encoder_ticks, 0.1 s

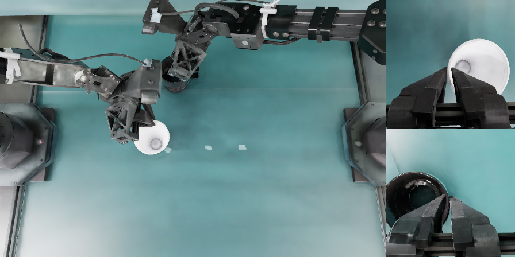R joints -23 31 -5 3 41 -7, 211 50 57, 14 39 -91, 95 -32 1, 3. L joints 17 -3 44 -41 28 48, 42 106 76, -17 -50 -85, -98 0 20, 3. Camera -139 4 690, 26 1 -97, 0 -100 -1
1791,2403,1986,2087,2513,1973,3,2242,2012,2550,1578,2369,2589,3

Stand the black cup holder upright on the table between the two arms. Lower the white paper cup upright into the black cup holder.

1791,2398,1987,2088,2515,1972,0,2242,2012,2550,1577,2369,2589,0
